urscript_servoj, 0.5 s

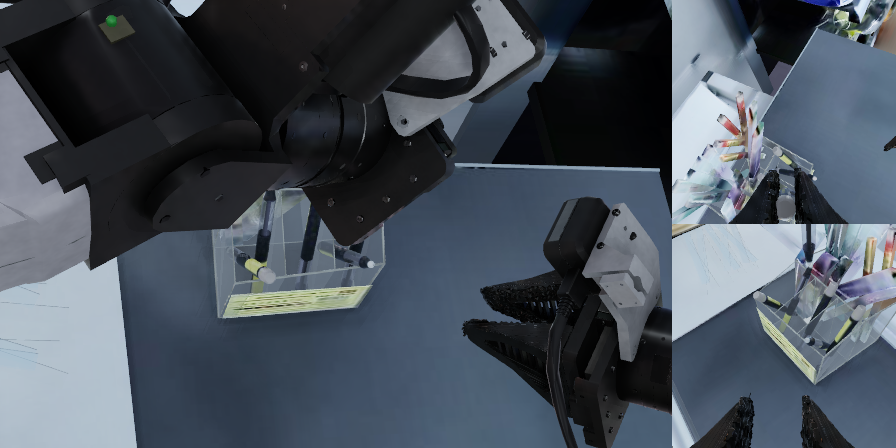R joints -30 64 44 -59 -55 -80, 234 -284 171, 51 65 -56, 80 -60 4, 26. L joints -61 122 126 -42 -4 5, 302 -201 278, 44 -65 -62, -87 -48 -12, 10. Camera -8 -2 717, 47 -29 -83, -14 -96 26
servoj([-0.5262, 1.1178, 0.7661, -1.0251, -0.9685, -1.3925]) # right
rq_move(185) # right
servoj([-1.0613, 2.1312, 2.1944, -0.7268, -0.0706, 0.0959]) # left
rq_move(227) # left

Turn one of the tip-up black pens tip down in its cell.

servoj([-0.5267, 1.1189, 0.7584, -1.0520, -0.9689, -1.3821]) # right
rq_move(184) # right
servoj([-1.0972, 2.1489, 2.1316, -0.6618, -0.1672, 0.1675]) # left
rq_move(255) # left
